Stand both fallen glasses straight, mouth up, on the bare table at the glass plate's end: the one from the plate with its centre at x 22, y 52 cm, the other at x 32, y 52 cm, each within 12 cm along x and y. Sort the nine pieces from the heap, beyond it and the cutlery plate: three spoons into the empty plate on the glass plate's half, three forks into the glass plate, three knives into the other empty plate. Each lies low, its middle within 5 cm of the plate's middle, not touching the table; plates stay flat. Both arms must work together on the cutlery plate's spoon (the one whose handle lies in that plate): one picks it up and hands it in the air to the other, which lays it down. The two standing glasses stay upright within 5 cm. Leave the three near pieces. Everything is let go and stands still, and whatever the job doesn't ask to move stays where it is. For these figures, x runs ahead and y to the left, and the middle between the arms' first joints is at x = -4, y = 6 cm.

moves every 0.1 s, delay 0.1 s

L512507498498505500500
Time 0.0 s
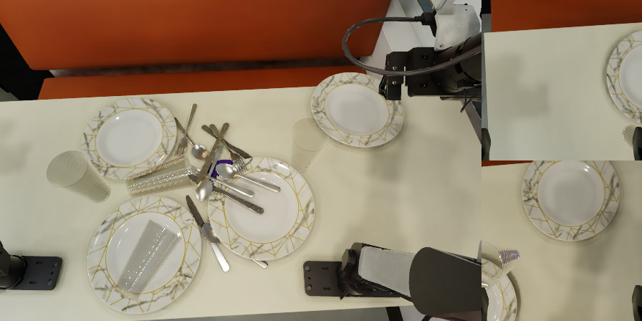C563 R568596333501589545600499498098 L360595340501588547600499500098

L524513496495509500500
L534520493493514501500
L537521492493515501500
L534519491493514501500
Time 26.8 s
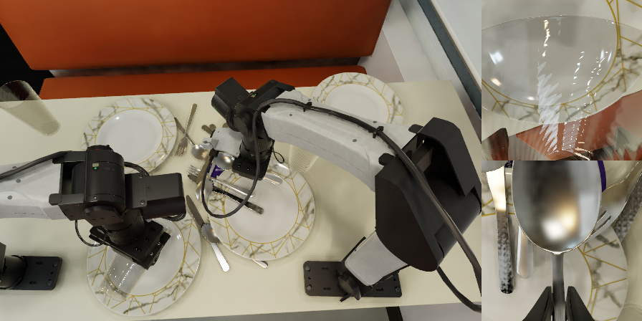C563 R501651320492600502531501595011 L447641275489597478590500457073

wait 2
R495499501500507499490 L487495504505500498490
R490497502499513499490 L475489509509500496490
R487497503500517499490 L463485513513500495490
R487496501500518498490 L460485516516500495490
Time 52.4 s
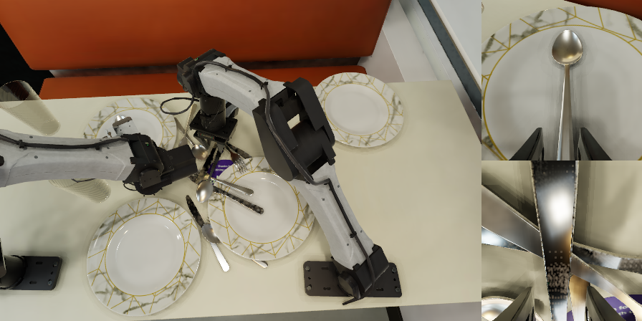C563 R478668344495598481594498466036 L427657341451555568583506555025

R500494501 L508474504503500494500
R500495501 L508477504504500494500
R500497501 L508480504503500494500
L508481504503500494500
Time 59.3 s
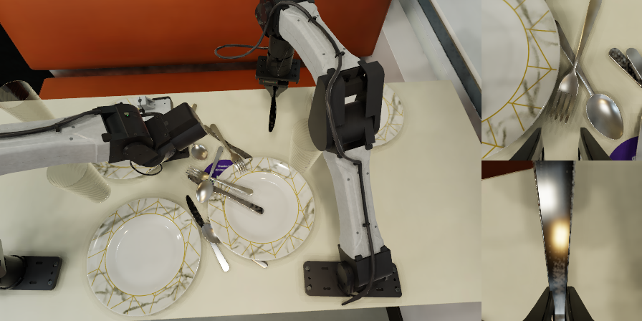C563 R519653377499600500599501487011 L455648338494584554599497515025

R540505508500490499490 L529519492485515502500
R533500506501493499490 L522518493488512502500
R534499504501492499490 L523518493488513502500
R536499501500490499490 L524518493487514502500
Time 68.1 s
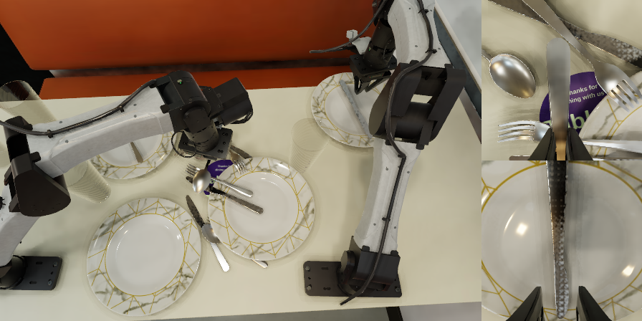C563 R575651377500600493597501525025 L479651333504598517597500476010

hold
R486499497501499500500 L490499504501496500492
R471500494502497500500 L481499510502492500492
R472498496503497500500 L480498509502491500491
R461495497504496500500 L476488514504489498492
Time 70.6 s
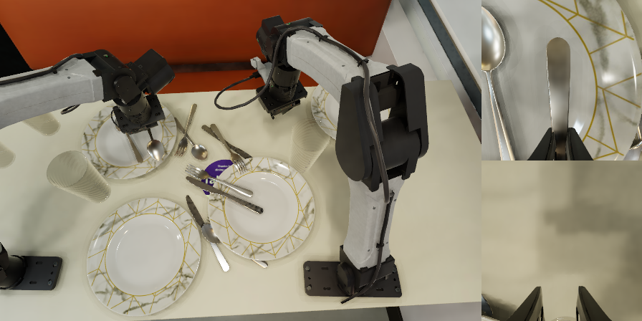C563 R516653359498600507589499545025 L432657358486596524590502545010

R466502483503499503507 L472501513506489502491
R458502477503498503500 L468505513506488502492
R467501483502499502500 L473502510505490502492
R469501483502500502500 L482506504504494502492
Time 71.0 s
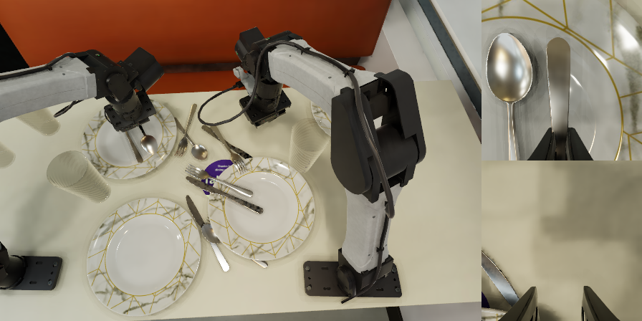C563 R508654354496599509588499548031 L426660361483595526585501553010

R470502483503500502500 L492508501504498501492
R467502480503499502500 L493511499502499502492
R469502482502499502500 L494511498
R480501490 L495508498
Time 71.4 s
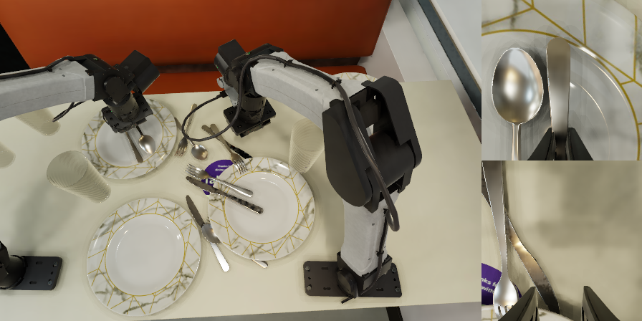C563 R498655347493599511586500550031 L424663363483595528583499556010

R484501493502501501505 L494507496501500503492
R484501493502501501505 L494506496500500503492
R483501492 L495504497501500503491
R483501492502500501500 L495504497501500503492
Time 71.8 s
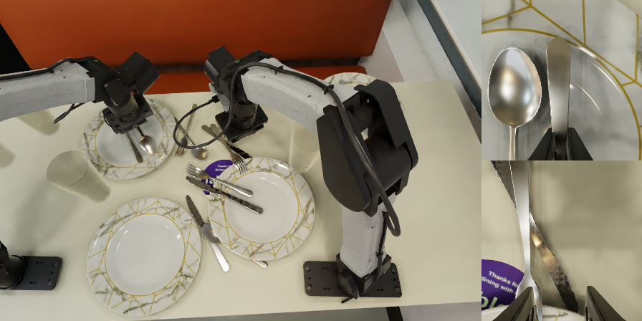C563 R495655345493599511587501550036 L424663363483595528583499556010

R485501494 L495504497501500503492
R487501494502500501500 L496502498
R487500495 L498500500
R487500495502499501500 L499499500
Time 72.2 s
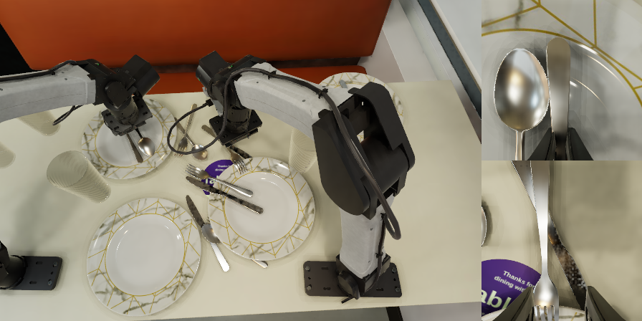C563 R491655343492599511586501550036 L422665362481594528583500556010

R488500496
R491500497
R493500498 L500498500
R493500499 L500498500
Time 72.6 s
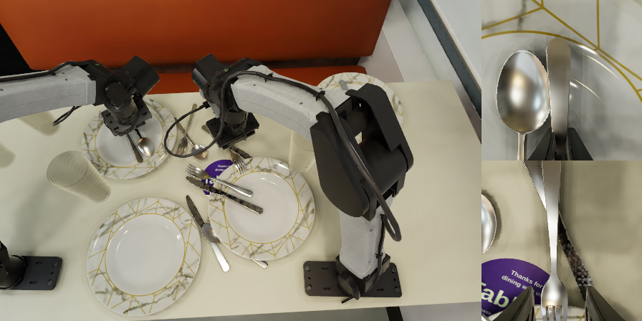C563 R490656342492599512586501551036 L422665362480594528583501556010

R493500499 L500498500
R493500499 L500498500
R495500499 L500498500
R498500500 L501498500
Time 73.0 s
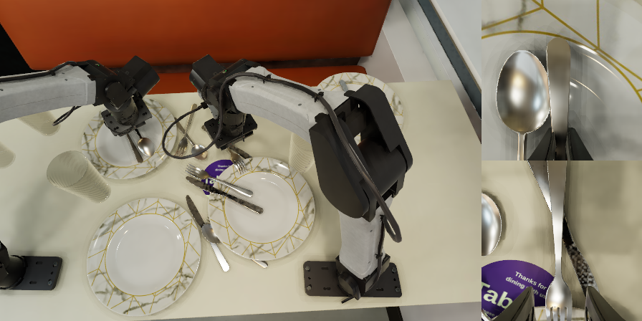C563 R488655342491599513586501551036 L422665362480594528583501556010

L500498500
L500498500
L500498500
L501498501
L501498501
L501498501
L501498501
L501498501
L501498501
L501498501
L501498501
hold
hold
hold
L501499501
L501498501
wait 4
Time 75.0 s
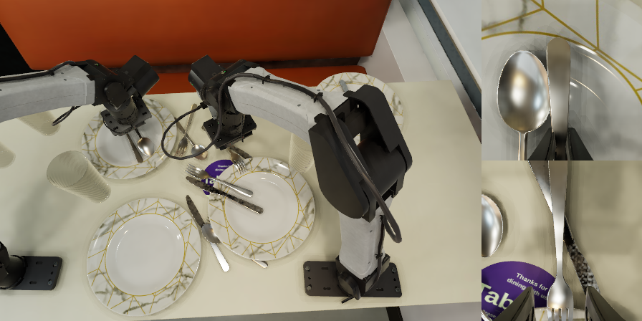C563 R488655342491599513586501551036 L422665362480594528583500556010

hold
R500509499 L501500501500500500515
R500518498500501499500 L501500501500500500515
R502526495 L500486500500500500511
R503530495 L499472499
R505532496498502498500 L500460501
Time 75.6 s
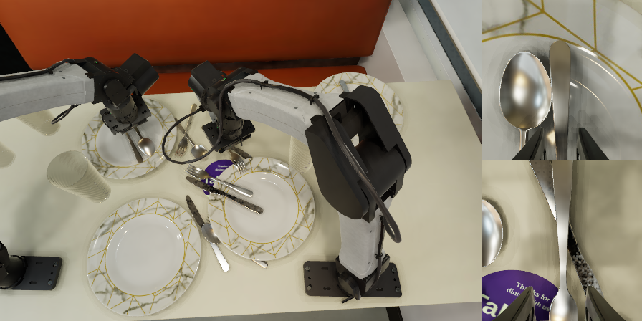C563 R487659342489598516586501551036 L421662362479594527583501556023

R505535496497502497500 L502454504
R506529495496501496500 L502470503
R506523495496501496500 L501489502
R505517496497501496500 L499503499
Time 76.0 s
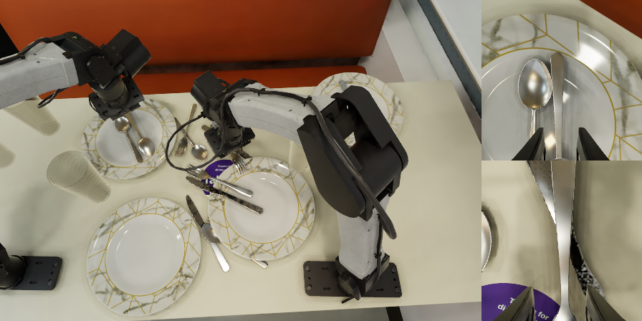C563 R487664342489598516586501551036 L422648363481594530582498556023

R505515497497501497500 L498506498
R505514497497501497500 L498506498
R505515497497501497500 L498506498
R504513498497501497500 L499506499
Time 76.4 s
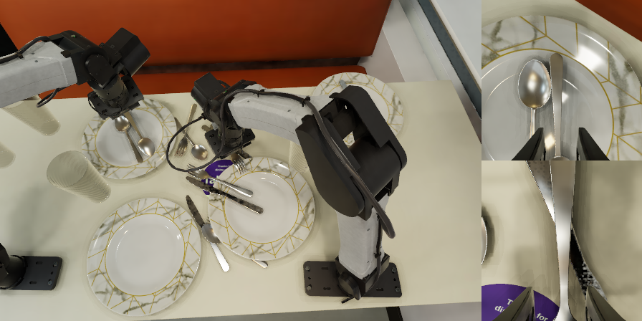C563 R488666342490598516586501551036 L422648363481594530582498556023

R503508499 L499506499
R502503500 L499506499
R501499501500501500464 L499506499
R501499501500500500464 L499506499
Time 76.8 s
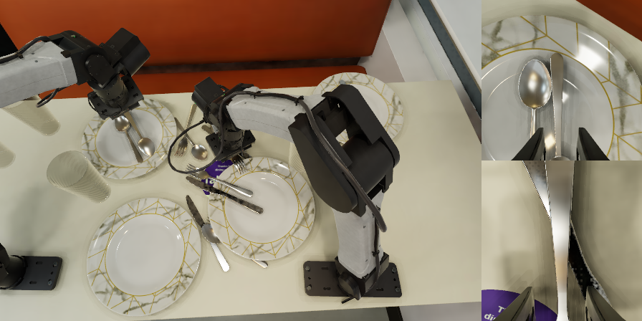C563 R488669341492599514586500550025 L422648363481594530582498556023

R501499501500500500488 L499506499
R500499500500500500488 L500506499
R500499500500500500488 L500505499
L499505499
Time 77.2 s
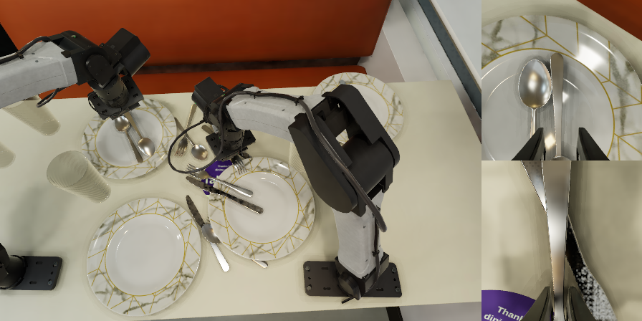C563 R488669341492599514587500550013 L422648363481594530583499556023

L499503499
R500486501
R500475501
R497467504
